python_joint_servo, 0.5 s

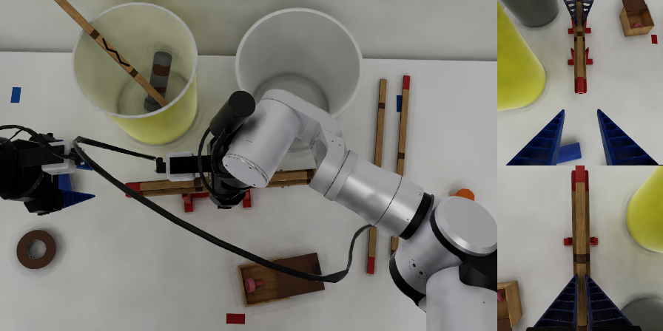R joints -68 -24 56 -78 -70 75 -125, 385 51 104, -3 38 -92, 100 8 0, 12. L joints -38 79 -42 -91 -61 -61 -11, 367 252 164, 6 -62 -78, -100 -8 -1, 46. Camera 183 -17 1034, 24 0 -97, 1 -100 0
right.servo_j([-1.180, -0.420, 0.977, -1.361, -1.214, 1.310, -2.173])
right.gripper.move(0.012)
left.servo_j([-0.657, 1.386, -0.739, -1.582, -1.070, -1.064, -0.185])
left.gripper.move(0.046)

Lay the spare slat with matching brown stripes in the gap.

right.servo_j([-1.168, -0.418, 0.983, -1.358, -1.198, 1.292, -2.181])
right.gripper.move(0.000)
